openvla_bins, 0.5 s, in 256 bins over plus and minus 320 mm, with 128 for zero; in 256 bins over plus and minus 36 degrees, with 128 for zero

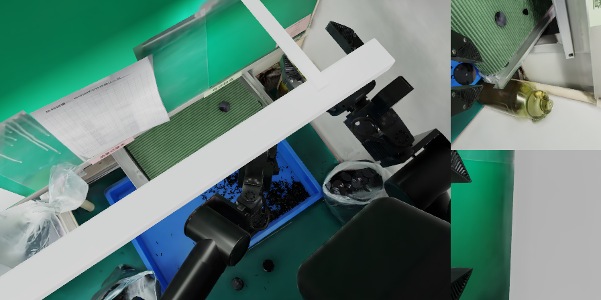R 136 -210 701, -60 -79 11, 80 -59 13, 103. L 97 -25 1016, 19 -62 76, 98 15 -12, 31. Camera 1214, 0 -30 -95

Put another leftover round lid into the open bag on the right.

128 128 128 128 128 128 255 166 160 105 125 146 223 63
